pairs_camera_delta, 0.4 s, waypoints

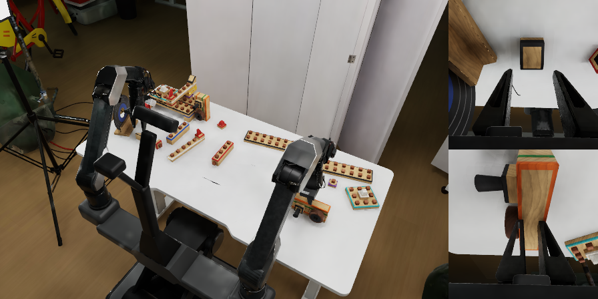R 301 172 1213, 12 76 64, 51 -60 62, 15. L -368 -98 1513, -7 81 58, 88 33 -35, 49. Camera 1042, 0 -72 -69

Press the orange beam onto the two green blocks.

R: position x=-1 y=-8 z=-9 rotation rx=-0.2 ry=-0.1 rz=+0.1 grip=-1 | L: position x=+1 y=+11 z=+12 rotation rx=+0.0 ry=+0.0 rz=+0.6 grip=+8
